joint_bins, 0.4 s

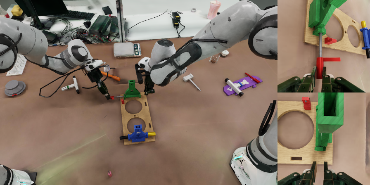R joints 24 27 16 -124 4 157 -58, 436 -106 41, 1 22 -98, 100 7 2, 18. L joints -18 44 -13 -98 -34 115 73, 432 118 31, -58 -42 -70, -76 -2 65, 15. Camera -202 3 857, 62 -6 -79, -10 -99 0

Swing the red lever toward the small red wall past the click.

130 135 128 132 126 131 133 52 128 128 128 128 128 128 128 0
